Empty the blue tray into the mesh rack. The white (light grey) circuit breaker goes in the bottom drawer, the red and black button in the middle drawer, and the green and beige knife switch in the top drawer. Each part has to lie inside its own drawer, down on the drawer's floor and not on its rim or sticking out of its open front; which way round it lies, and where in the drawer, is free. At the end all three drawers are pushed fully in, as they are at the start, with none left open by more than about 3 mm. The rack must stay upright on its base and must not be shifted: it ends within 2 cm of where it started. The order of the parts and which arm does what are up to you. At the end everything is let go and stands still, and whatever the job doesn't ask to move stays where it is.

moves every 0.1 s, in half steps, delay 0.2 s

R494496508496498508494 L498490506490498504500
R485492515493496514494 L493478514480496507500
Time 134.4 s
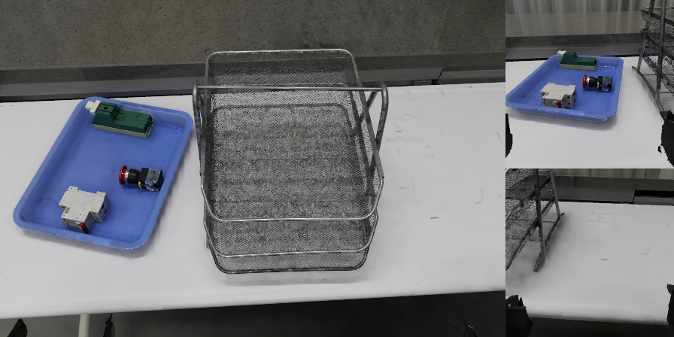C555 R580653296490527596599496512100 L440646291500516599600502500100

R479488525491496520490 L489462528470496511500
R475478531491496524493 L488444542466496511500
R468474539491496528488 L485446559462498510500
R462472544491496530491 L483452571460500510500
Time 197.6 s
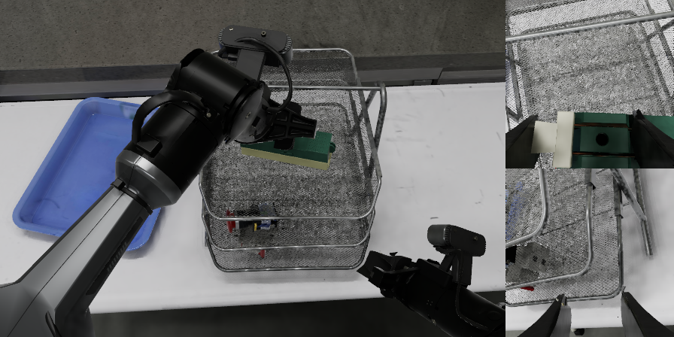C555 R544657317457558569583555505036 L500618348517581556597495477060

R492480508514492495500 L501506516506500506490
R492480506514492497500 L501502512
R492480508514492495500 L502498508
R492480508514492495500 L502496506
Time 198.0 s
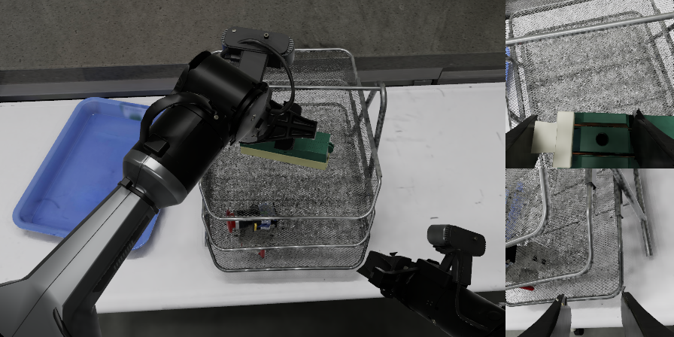C555 R544657317458558569583555505036 L500619349515581557597498478060

R492480506514492495500 L502496504
R492480508514492497500 L502496504
R492480508514492497500 L502498504
R492480508514490497500 L500496504
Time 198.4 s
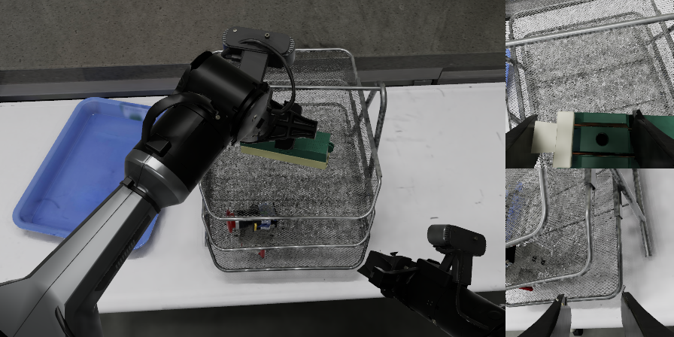C555 R544657318458558570583555505036 L500619349515580558597498478060

R492480506514490495500 L500496504
R492480508514492495500 L500498504
R494480508514492495500 L500498504
R494480508514492497500 L500496504
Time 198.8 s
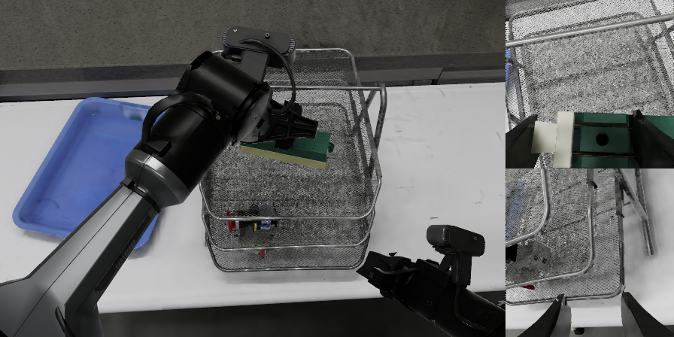C555 R544657317457558569584555506036 L500619349515580558597498478060

R492480508514492497500 L500498504
R494480508514492497500 L500498504
R494480508514492495500 L500498504
R494480508514492495500 L500498504
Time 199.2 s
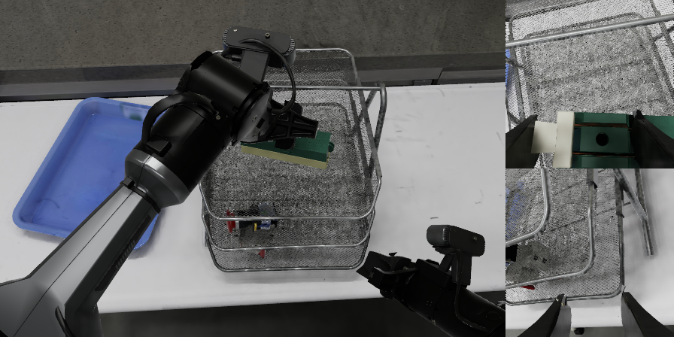C555 R544657317457558569583555505036 L500619349515580558597498478060

R494482508514492495500 L502524506
R494480508514494497500 L502552506500500502490
R494480508512494497500 L502576506500500504490
R494480508514492497500 L502584504
